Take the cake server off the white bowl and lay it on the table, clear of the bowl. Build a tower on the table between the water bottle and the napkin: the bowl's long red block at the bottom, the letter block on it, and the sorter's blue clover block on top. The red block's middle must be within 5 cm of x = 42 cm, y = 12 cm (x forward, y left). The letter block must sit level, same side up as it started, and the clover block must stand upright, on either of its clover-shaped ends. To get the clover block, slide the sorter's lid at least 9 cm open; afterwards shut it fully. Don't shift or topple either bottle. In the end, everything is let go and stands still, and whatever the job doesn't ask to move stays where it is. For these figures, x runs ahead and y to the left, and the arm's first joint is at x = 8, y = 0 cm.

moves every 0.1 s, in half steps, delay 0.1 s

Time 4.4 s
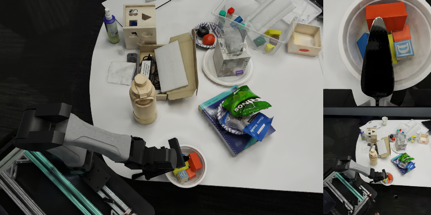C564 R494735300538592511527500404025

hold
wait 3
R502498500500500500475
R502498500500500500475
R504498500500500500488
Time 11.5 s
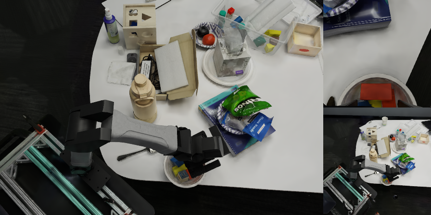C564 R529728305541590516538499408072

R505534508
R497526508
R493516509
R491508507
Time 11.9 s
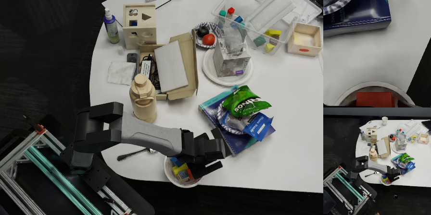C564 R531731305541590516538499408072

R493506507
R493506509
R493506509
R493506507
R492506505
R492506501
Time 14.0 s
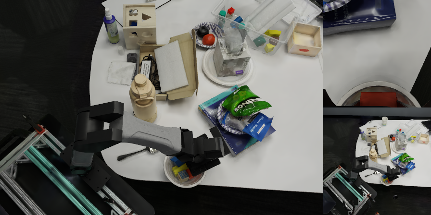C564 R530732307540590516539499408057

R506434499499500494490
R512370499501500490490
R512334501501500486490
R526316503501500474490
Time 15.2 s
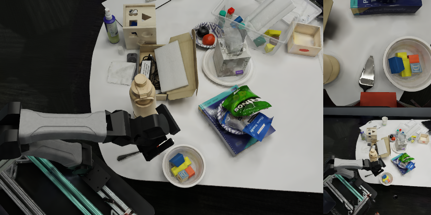C564 R490712316545586524550498414057

R362498573507466493490
R371496581506460495490
R387490599508456497490
R398484610508458499490
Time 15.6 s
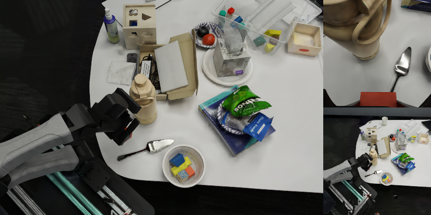C564 R465712330537584539574498433057

R407488619510464499490
R416492631514468497490
R458514629517486492490
R496536623517502492490
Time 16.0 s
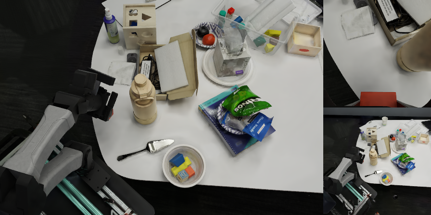C564 R446715355522582553592500462057

R545550610519522490490
R571562594515530491490
R576566577513530493490
R573566569513528493490
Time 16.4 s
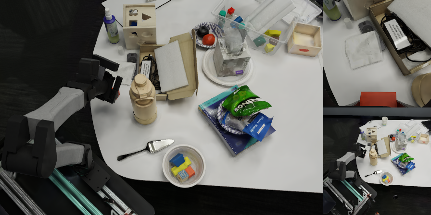C564 R455724376532572562588501453057

R543572546508514497490
R519580526500506500490
R507566505
R504548498
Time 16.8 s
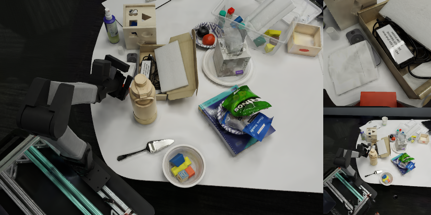C564 R460736383536569563586501449057

R504520500
R504504504
R504496504
R504496502
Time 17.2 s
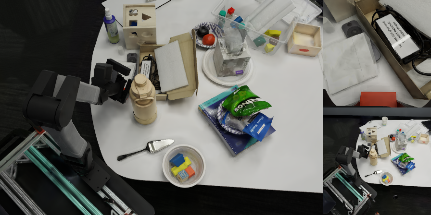C564 R460740383536570562586501449057

R504496504
R504496502
R504496502
R504496502
R502496504
R502496504
R502496504
R502496504
R500496504
R500496504
R500496504502500500515
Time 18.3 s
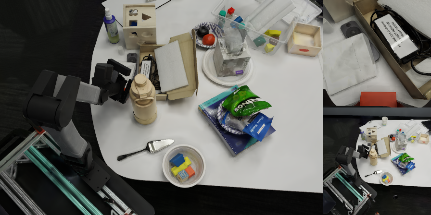C564 R460740383537570561585501448057

R500496504502500500515
R500496502502500500514
hold
hold
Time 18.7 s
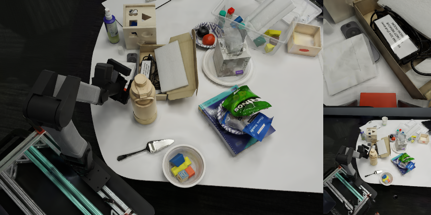C564 R460740383537570562585501448071

hold
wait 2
R490438503506500499500
R480378504512502497500
R460358480510492499495
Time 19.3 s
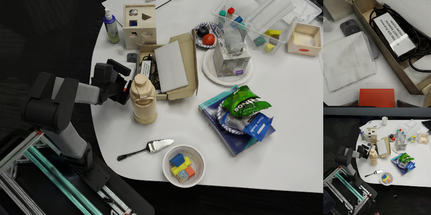C564 R459735379537572559585500447069

R442368461506482501495
R424428401485474508487
R415472364471470513494
R455486350473488515489
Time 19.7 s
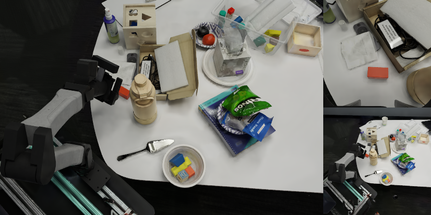C564 R451719367532575558588499452055

R497492346477506514500
R551502360485530509500
R583508380492544505500
R610506395494546503500
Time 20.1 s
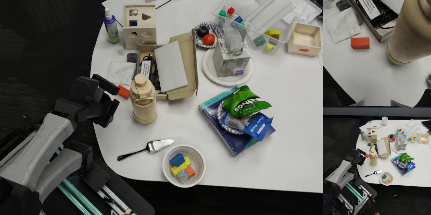C564 R454715341535581547580500440047

R623502404492542503500
R626502410489528509500
R629498415489518515500
R625496420486506525500
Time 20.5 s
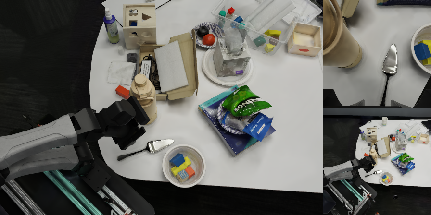C564 R479716320546586523548498412047

R619500422483498534500
R624498428481492536500
R627498425480490538500
R632500427479492536500
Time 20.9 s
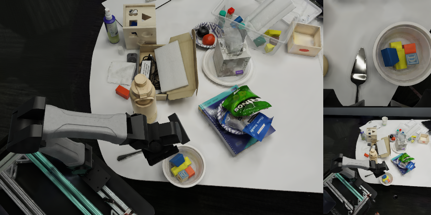C564 R497716308529595514542500409047

R633502425477492536500
R601540444485492528500
R571576465490492517500
R525566484495492513500
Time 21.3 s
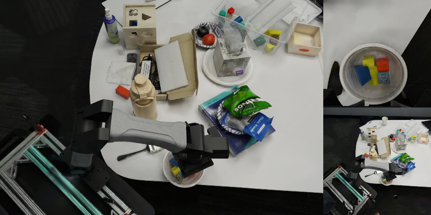C564 R517718298511599505542500409047

R509538493497492508500
R508510495498494502500
R510506495498494500500
R508506497
